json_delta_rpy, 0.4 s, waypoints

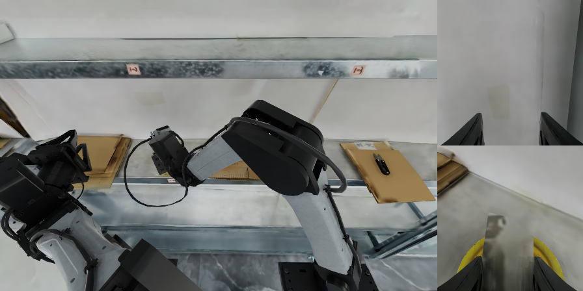R 351 215 70, 75 48 -46, 55 -84 1, 39. L 229 369 238, 98 18 0, 0 1 100, 43. Camera -94 12 547, 71 3 -70, 3 -100 -1

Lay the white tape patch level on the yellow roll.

{"right": {"position": {"x": 3.8, "y": 0.4, "z": -14.6}, "rotation": {"roll": 0.7, "pitch": -0.3, "yaw": -0.2}, "grip": 0.36}, "left": {"rotation": {"roll": -0.3, "pitch": 0.5, "yaw": 0.2}, "grip": 0.45}}
